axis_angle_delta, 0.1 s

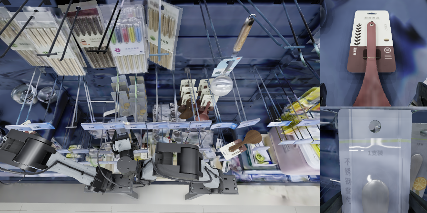R 197 164 965, 97 23 1, 23 -97 4, 62. L 187 659 831, 57 52 -63, 68 -73 1, 93. Camera -102 -6 1707, 49 1 -87, 1 -100 -1

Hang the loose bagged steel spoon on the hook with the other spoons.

right position: 0.8 0.5 -0.4; rotation: 0.34 0.03 -0.94 1.1; gripper: 5.7
left position: 0.0 0.0 0.0; gripper: 9.4
